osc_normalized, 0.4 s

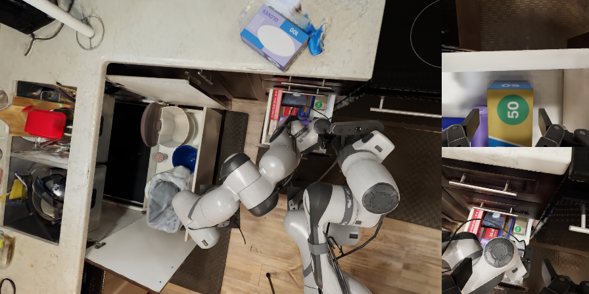R 344 -296 930, 46 0 -89, 1 -100 0, 88. L 363 -278 454, -2 -3 -100, -98 20 1, 76. Camera 302 -92 1775, -1 24 -97, -2 -97 -24

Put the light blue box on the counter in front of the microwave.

[0.000, 0.000, 0.000, 0.000, 0.000, 0.000, -1.00, -0.004, -0.008, -0.126, 0.000, 0.000, 0.000, -0.73]
